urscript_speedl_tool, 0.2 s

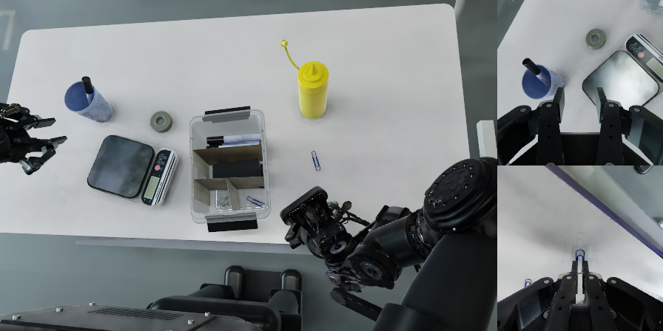R -9 822 100, -24 90 37, -82 2 -57, 8. L -487 614 248, 25 86 45, 50 29 -82, 38. Camera 851, -16 95 25, 99 16 0

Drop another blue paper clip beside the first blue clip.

speedl(in_tool([-0.112, 0.019, -0.160, -0.07, 0.18, -0.07]), a=5) # right
rq_move(255) # right
speedl(in_tool([0.000, 0.000, 0.000, 0.00, 0.00, 0.00]), a=5) # left
rq_move(142) # left
